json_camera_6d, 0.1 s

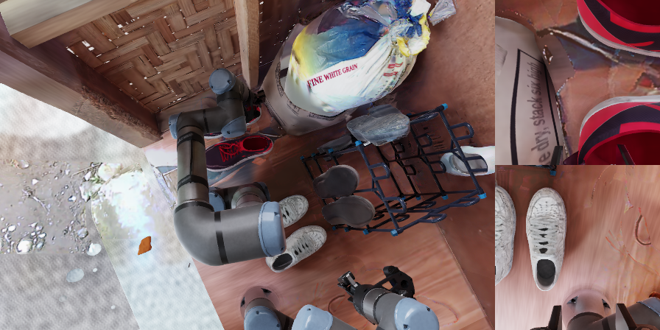R 268 338 932, -14 16 98, 55 83 -6, 44. L 24 -215 1290, 32 9 94, -90 33 27, 43. Camera 1368, 0 -7 -100
{"right": {"position": [0.268, 0.338, 0.932], "rotation": [0.822, -0.531, 0.205, 0.553, 0.831, -0.062], "gripper": 0.044}, "left": {"position": [0.024, -0.215, 1.290], "rotation": [0.290, 0.938, -0.187, -0.902, 0.334, 0.275], "gripper": 0.043}}

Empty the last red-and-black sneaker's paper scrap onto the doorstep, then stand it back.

{"right": {"position": [0.268, 0.338, 0.932], "rotation": [0.822, -0.531, 0.205, 0.552, 0.831, -0.062], "gripper": 0.045}, "left": {"position": [0.027, -0.215, 1.297], "rotation": [0.290, 0.939, -0.187, -0.902, 0.333, 0.275], "gripper": 0.044}}
